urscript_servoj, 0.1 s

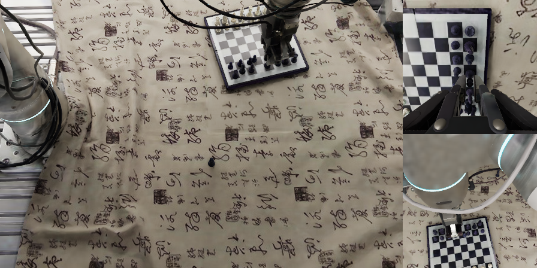R joints 20 -27 7 121 -6 57 17, 516 144 52, -1 0 -100, 24 -97 0, 10. Camera 357 -353 836, -1 37 -93, 100 -1 -1
servoj([0.3552, -0.4697, 0.1195, 2.1093, -0.0979, 0.9864, 0.2910])
rq_move(227)

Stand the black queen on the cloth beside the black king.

servoj([0.3451, -0.4342, 0.1262, 2.0971, -0.0885, 0.9477, 0.2778])
rq_move(254)
